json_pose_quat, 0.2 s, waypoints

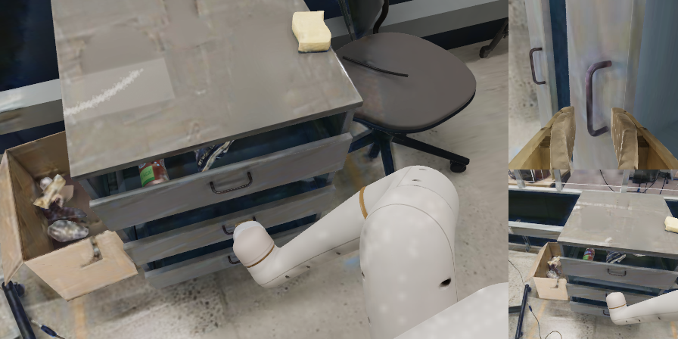R 568 -151 -366, 57 -10 -81, 80 -15 58, 33. Camera 171 29 682, 45 -24 -86, -47 -88 0
{"arm": {"position": [0.568, -0.151, -0.366], "rotation": [0.234, 0.731, 0.610, 0.197], "gripper": 0.033}}

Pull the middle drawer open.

{"arm": {"position": [0.577, -0.153, -0.391], "rotation": [0.231, 0.734, 0.608, 0.193], "gripper": 0.034}}
